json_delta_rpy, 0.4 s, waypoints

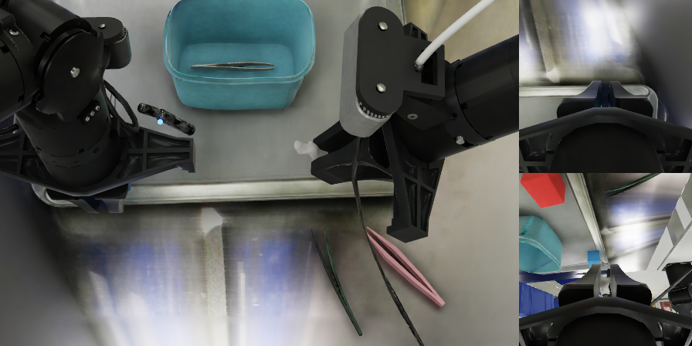R 252 -77 142, 3 65 -76, -99 12 6, 11. L 251 108 76, -3 -4 -100, 2 100 -4, 9. Camera -4 2 713, 39 -3 -92, -3 -100 3

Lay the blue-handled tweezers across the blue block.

{"right": {"position": {"x": 0.0, "y": 0.1, "z": -0.1}, "grip": 0.05}, "left": {"position": {"x": 5.6, "y": 8.0, "z": -7.4}, "rotation": {"roll": 2.5, "pitch": -1.6, "yaw": -1.0}, "grip": 0.00}}
